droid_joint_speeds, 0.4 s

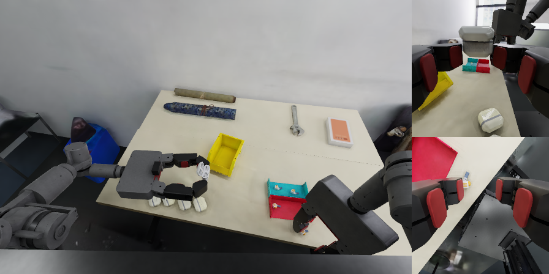R joints 123 -83 50 123 39 -139 -53, 334 -339 764, 0 0 -100, -90 -45 0, 73. L joints -120 -89 96 -38 -94 90 109, 494 11 899, -6 -100 0, -100 6 1, 37. Torso joints 552. Base. Camera 138 0 1495, 67 2 -74, 2 -100 -1

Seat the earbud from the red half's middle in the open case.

[0.09, 0.14, -0.10, 0.00, 0.20, 0.14, 0.15, 0.28, 0.00, 0.00, 0.00, 0.00, 0.00, 0.00, 0.00, 0.74, 0.000, 0.000, 0.000, 0.000]
